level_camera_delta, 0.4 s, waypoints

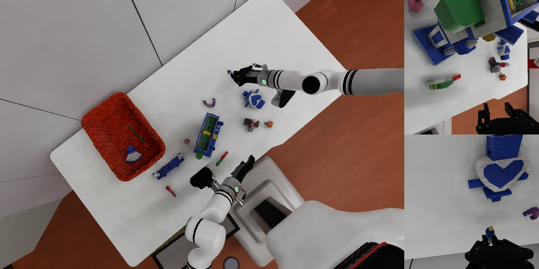R 129 767 310, -57 74 37, -64 -11 -76, 12. L 160 725 -31, 49 73 48, 55 -68 49, 39. Camera 825, 0 100 9, 100 0 0

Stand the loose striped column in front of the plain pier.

R495499465467536512490 L500500500500500500501
